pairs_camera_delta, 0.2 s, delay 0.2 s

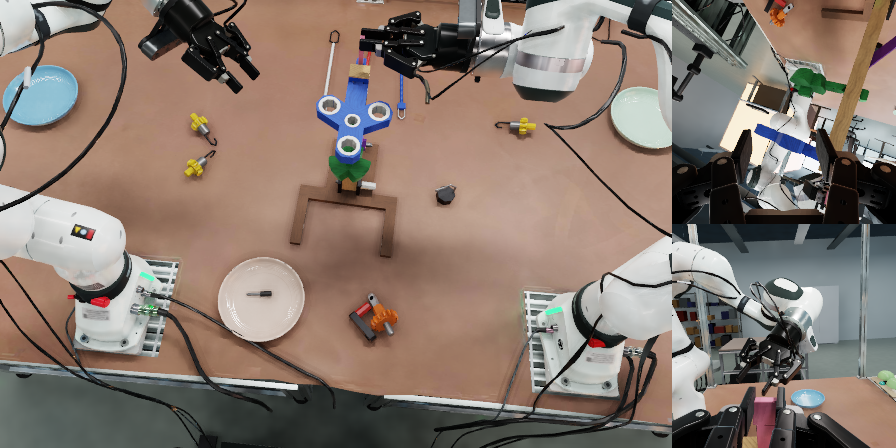R 53 -311 840, -99 -12 6, 13 -88 46, 22. L -163 -259 897, 67 71 23, 42 -61 67, 56. Camera 1153, 1 -39 -92

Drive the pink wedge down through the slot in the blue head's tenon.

R: position x=-1 y=+13 z=+26 rotation rx=-0.1 ry=+0.4 rz=-0.3 grip=-22 | L: position x=+0 y=+0 z=+0 rotation rx=+0.0 ry=-0.1 rz=+0.1 grip=-1
